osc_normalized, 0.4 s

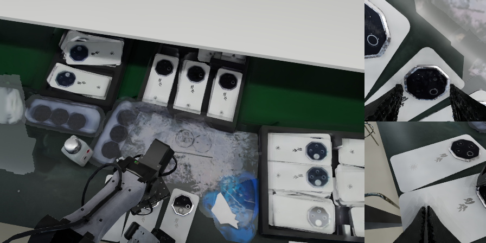R 134 126 15, 35 71 -61, 90 -43 1, 6. L 238 114 22, -1 0 -100, 60 -80 -1, 59. Camera 102 3 951, 36 5 -93, 15 -99 0

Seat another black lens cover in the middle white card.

[0.000, 0.000, 0.000, 0.000, 0.000, 0.000, 0.89, -0.003, 0.002, 0.000, 0.000, 0.000, 0.000, -0.22]
